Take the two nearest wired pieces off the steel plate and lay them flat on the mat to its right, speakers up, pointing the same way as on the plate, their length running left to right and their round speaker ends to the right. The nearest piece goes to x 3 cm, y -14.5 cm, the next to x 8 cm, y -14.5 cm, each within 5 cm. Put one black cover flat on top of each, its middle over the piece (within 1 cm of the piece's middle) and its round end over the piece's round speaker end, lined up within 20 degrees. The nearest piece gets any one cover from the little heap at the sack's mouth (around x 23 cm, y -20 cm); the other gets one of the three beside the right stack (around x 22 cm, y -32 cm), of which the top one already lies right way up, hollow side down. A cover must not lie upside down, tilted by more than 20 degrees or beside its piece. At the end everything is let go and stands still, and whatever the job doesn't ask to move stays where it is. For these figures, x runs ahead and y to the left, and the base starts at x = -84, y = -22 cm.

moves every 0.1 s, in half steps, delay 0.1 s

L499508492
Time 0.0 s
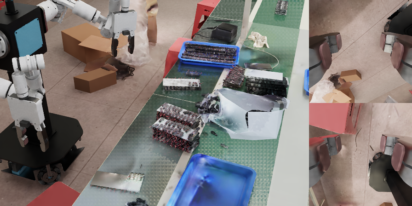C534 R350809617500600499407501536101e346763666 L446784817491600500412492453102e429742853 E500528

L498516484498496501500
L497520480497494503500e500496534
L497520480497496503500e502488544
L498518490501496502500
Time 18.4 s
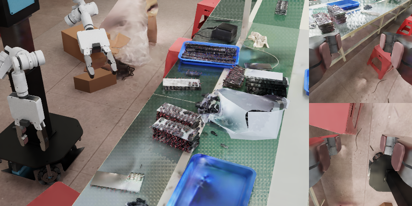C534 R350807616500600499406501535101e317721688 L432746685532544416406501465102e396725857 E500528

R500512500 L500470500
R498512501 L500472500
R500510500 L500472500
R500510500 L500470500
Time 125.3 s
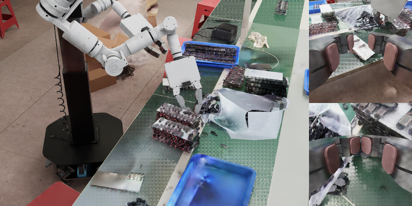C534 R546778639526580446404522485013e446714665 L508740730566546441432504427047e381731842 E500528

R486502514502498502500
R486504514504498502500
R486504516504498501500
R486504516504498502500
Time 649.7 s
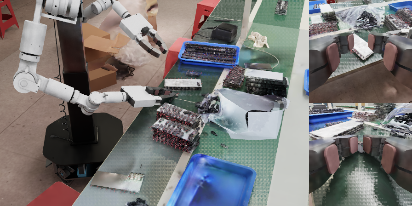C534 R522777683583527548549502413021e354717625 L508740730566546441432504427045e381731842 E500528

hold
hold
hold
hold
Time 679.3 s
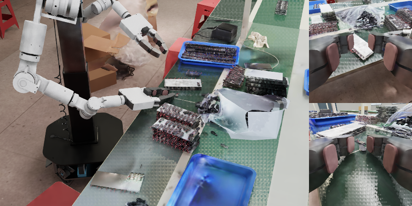C534 R519776683582523552553504415037e354718626 L508740730566546441432504427047e381731842 E500528

hold
hold
hold
hold
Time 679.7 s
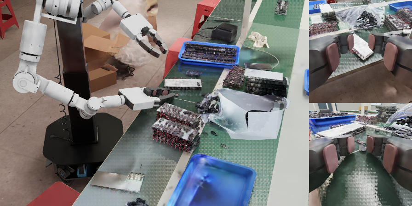C534 R519776683582523552553504415037e354718626 L508740730566546441432504427047e381731842 E500528

hold
hold
hold
hold
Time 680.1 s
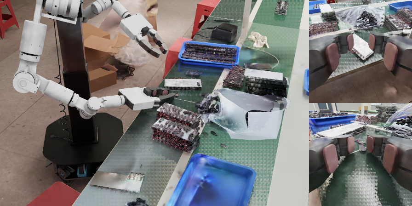C534 R519776683582523552553504415037e354718626 L508740730566546441432504427047e381731842 E500528

hold
hold
hold
hold
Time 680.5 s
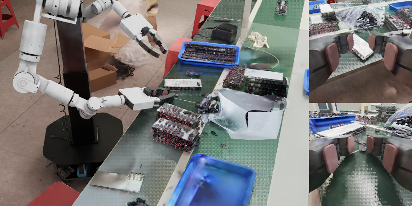C534 R519776683582523552553504415037e354718626 L508740730566546441432504427048e381731842 E500528

hold
hold
hold
hold
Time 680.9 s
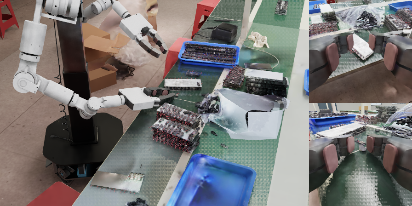C534 R519776683582523552553504415037e354718626 L508740730566546441432504427048e381731842 E500528

hold
hold
hold
hold
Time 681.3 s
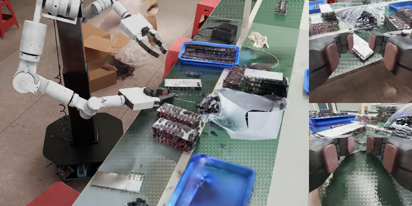C534 R519776683582523552553504415037e354718626 L508740730566546441432504427048e381731842 E500528

hold
hold
hold
hold
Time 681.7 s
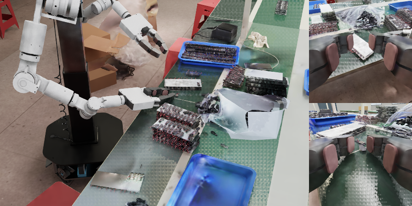C534 R519776683582523552553504415037e354718626 L508740730566546441432504427047e381731842 E500528

hold
hold
hold
hold
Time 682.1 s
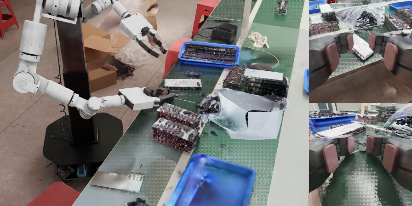C534 R519776683582523552553504415037e354718626 L508740730566546441432504427047e381731842 E500528

hold
hold
hold
hold
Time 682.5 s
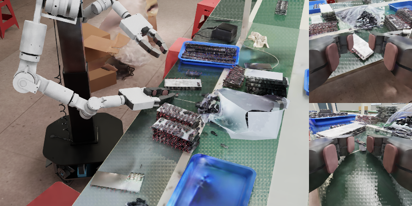C534 R519776683582523552553504415037e354718626 L508740730566546441432504427047e381731842 E500528

hold
hold
hold
hold
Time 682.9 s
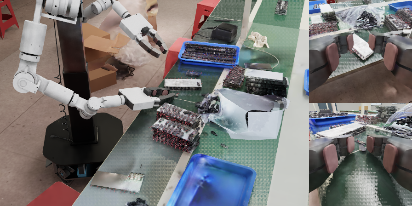C534 R519776683582523552553504415037e354718626 L508740730566546441432504427047e381731842 E500528

hold
hold
hold
hold
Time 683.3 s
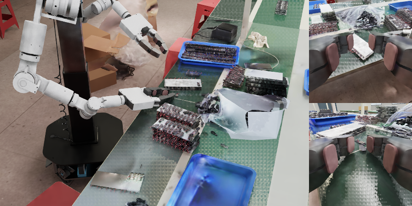C534 R519776683582523552553504415037e354718626 L508740730566546441432504427046e381731842 E500528

hold
hold
hold
hold
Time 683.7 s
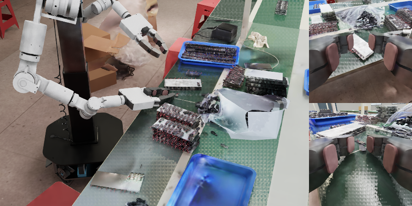C534 R519776683582523552553504415037e354718626 L508740730566546441432504427046e381731842 E500528

hold
hold
hold
hold
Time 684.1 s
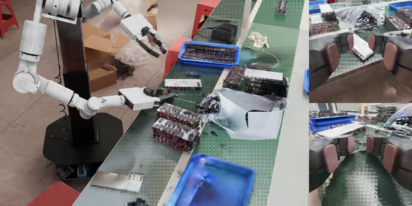C534 R519776683582523552553504415037e354718626 L508740730566546441432504427046e381731842 E500528

hold
hold
hold
hold
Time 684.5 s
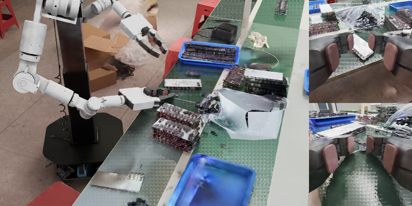C534 R519776683582523552553504415037e354718626 L508740730566546441432504427045e381731842 E500528

hold
hold
hold
hold
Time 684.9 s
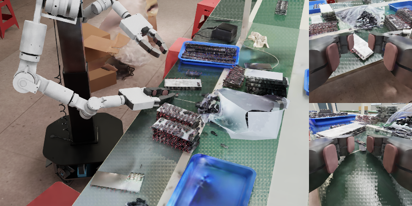C534 R519776683582523552553504415037e354718626 L508740730566546441432504427045e381731842 E500528

hold
hold
hold
hold
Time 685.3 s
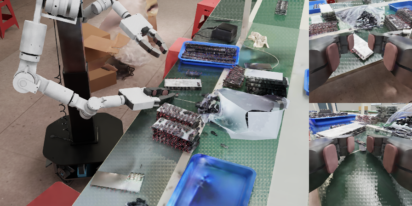C534 R519776683582523552553504415037e354718626 L508740730566546441432504427045e381731842 E500528

hold
hold
hold
hold
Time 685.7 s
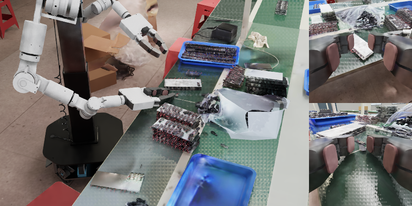C534 R519776683582523552553504415037e354718626 L508740730566546441432504427045e381731842 E500528

hold
hold
hold
hold
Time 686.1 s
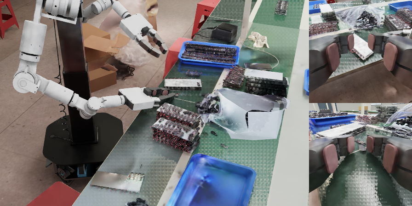C534 R519776683582523552553504415037e354718626 L508740730566546441432504427045e381731842 E500528

hold
hold
hold
hold
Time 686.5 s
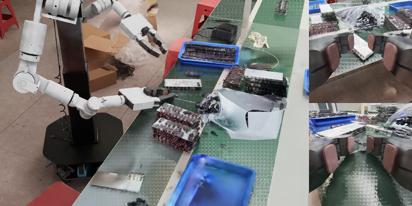C534 R519776683582523552553504415037e354718626 L508740730566546441432504427046e381731842 E500528

hold
hold
hold
R502500498
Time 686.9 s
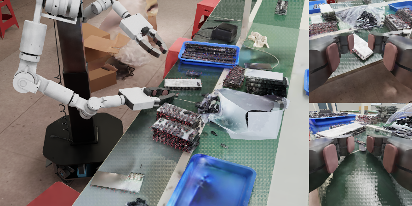C534 R519776683582523552553504415037e354718626 L508740730566546441432504427046e381731842 E500528

R504502497
R504502497
R506500497
R504500499
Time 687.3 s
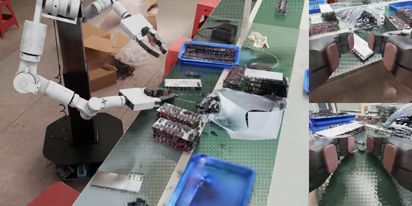C534 R520776682582523552553503415037e355718626 L508740730566546441432504427046e381731842 E500528

R504500501
R504504501
R504504501
R502504500
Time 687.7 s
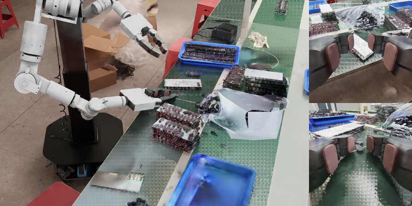C534 R521777681582523552553503415037e356718625 L508740730566546441432504427046e381731842 E500528

hold
R500502500
R500504500
R500504500
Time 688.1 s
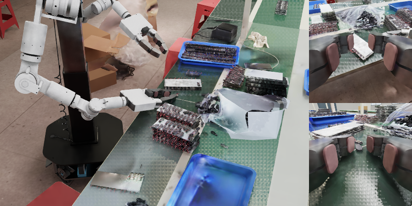C534 R521777681582523552553503415037e356718626 L508740730566546441432504427046e381731842 E500528

R500504500
hold
hold
hold
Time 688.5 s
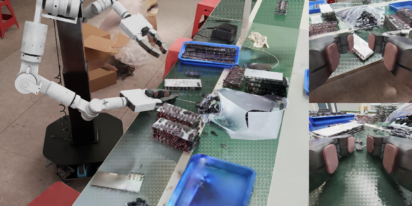C534 R521778681582522552553503415037e356719626 L508740730566546441432504427047e381731842 E500528

hold
hold
hold
hold
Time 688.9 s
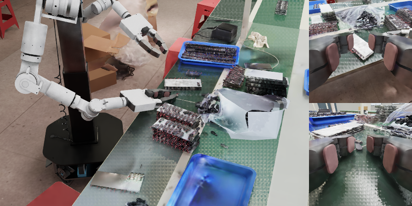C534 R521778681582522552553503415037e356719626 L508740730566546441432504427047e381731842 E500528

hold
hold
hold
hold
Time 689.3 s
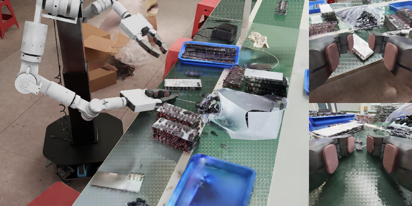C534 R521778681582522552553503415037e356719626 L508740730566546441432504427048e381731842 E500528

hold
hold
hold
hold
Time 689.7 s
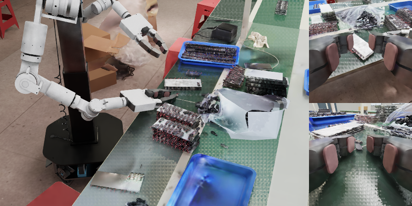C534 R521778681582522552553503415037e356719626 L508740730566546441432504427048e381731842 E500528

hold
hold
hold
hold
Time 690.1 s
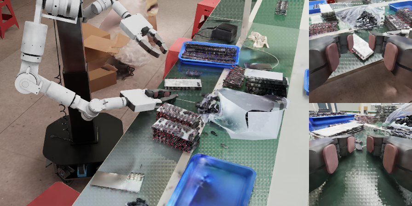C534 R521778681582522552553503415037e356719626 L508740730566546441432504427048e381731842 E500528

hold
hold
hold
hold
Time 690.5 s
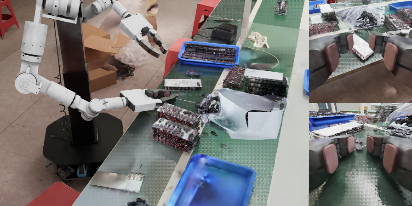C534 R521778681582522552553503415037e356719626 L508740730566546441432504427047e381731842 E500528

hold
hold
hold
hold
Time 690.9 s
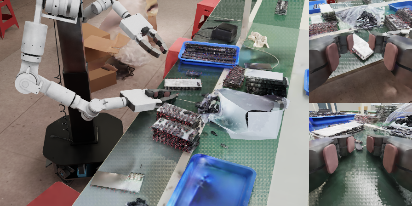C534 R521778681582522552553503415037e356719626 L508740730566546441432504427047e381731842 E500528

hold
hold
hold
hold
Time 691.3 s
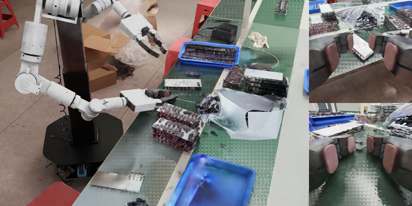C534 R521778681582522552553503415037e356719626 L508740730566546441432504427047e381731842 E500528

hold
hold
hold
hold
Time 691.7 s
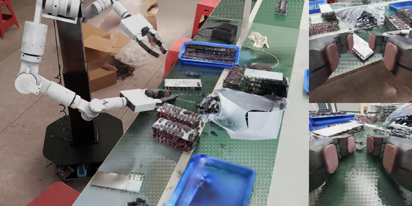C534 R521778681582522552553503415037e356719626 L508740730566546441432504427047e381731842 E500528

hold
hold
hold
hold
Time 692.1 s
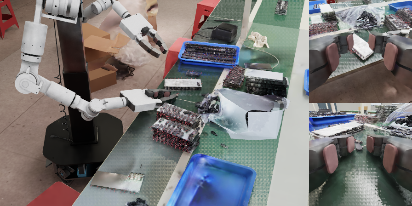C534 R521778681582522552553503415037e356719626 L508740730566546441432504427048e381731842 E500528

hold
hold
hold
hold
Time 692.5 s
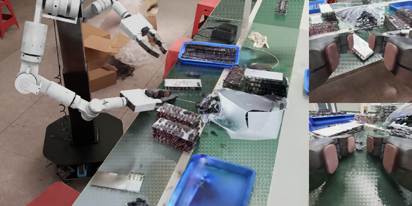C534 R521778681582522552553503415037e356719626 L508740730566546441432504427046e381731842 E500528

hold
hold
hold
hold
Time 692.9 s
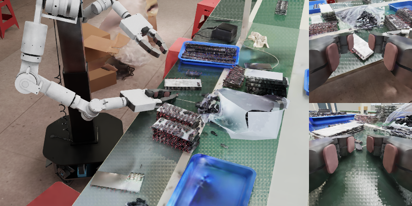C534 R521778681582522552553503415037e356719626 L508740730566546441432504427046e381731842 E500528

hold
hold
hold
hold
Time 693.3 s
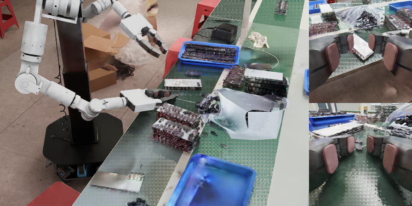C534 R521778681582522552553503415037e356719626 L508740730566546441432504427045e381731842 E500528

hold
hold
hold
hold
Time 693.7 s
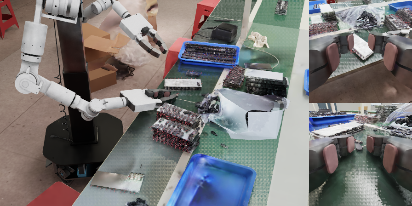C534 R521778681582522552553503415037e356719626 L508740730566546441432504427045e381731842 E500528

hold
hold
hold
hold
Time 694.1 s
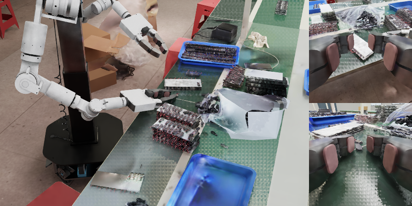C534 R521778681582522552553503415037e356719626 L508740730566546441432504427045e381731842 E500528

hold
hold
hold
hold
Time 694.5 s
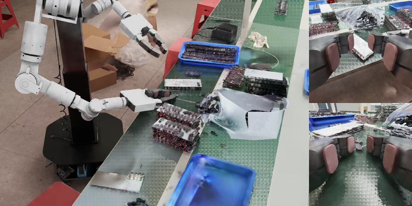C534 R521778681582522552553503415037e356719626 L508740730566546441432504427045e381731842 E500528

hold
hold
hold
hold
